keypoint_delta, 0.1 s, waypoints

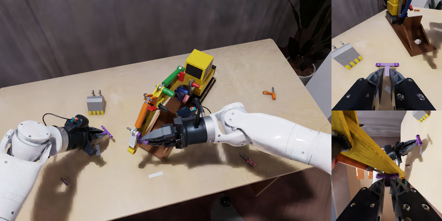R -49 630 302, -99 2 -16, 2 100 -1, 12. L -217 770 392, 52 71 47, 68 -2 -73, 11. Camera 819, 0 84 54, 100 0 0

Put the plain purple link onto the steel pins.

R500500500500511499500488499 L501491497495496511512493496
